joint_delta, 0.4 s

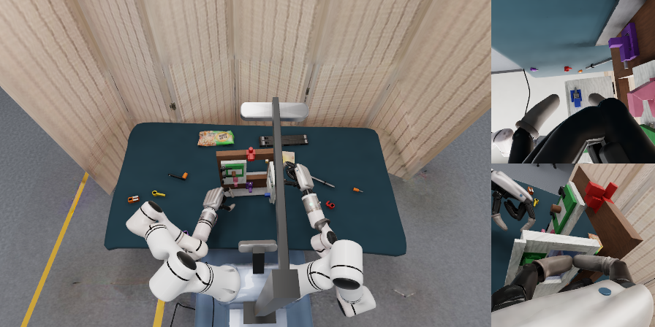R joints -18 -129 62 -118 134 -6 109, 409 -104 278, 39 84 -37, 87 -21 44, 0, tips 15 98 107, 5 107 145, -8 78 94, -25 82 77, -43 76 77. L joints -50 -92 3 -119 -138 -94 199, 349 90 133, 11 -89 -44, 99 7 11, 31, tips 19 94 118, 44 121 142, 34 75 79, 51 74 70, 61 80 51. Camera -129 49 1255, 51 -2 -86, -2 -100 0

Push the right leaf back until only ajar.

R516499442504276442687500i500500500l500500500 L492548516480444490560506i500500500
